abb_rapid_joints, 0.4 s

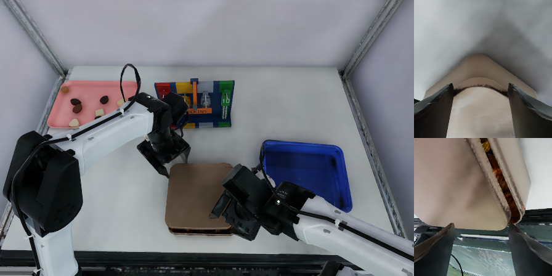R joints 49 76 46 -39 -2 81, 151 -66 93, 20 30 -93, -47 -81 -36, 59. L joints -32 120 93 -64 0 -75, 312 79 67, -1 1 -100, 69 -72 -2, 64. Camera 27 -23 737, 49 1 -87, 1 -100 0
T_ROB_R: MoveAbsJ [49.2,76.0,45.6,-38.9,-2.5,80.9], vmax, fine, tool0;
T_ROB_R: g_MoveTo 58.7;
T_ROB_L: MoveAbsJ [-31.7,119.9,92.7,-64.5,-0.2,-74.6], vmax, fine, tool0;
T_ROB_L: g_MoveTo 63.7;

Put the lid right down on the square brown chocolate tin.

T_ROB_R: MoveAbsJ [49.6,75.7,46.6,-35.2,-3.5,80.6], vmax, fine, tool0;
T_ROB_R: g_MoveTo 57.3;
T_ROB_L: MoveAbsJ [-32.2,120.8,93.2,-66.7,2.4,-75.0], vmax, fine, tool0;
T_ROB_L: g_MoveTo 75.3;
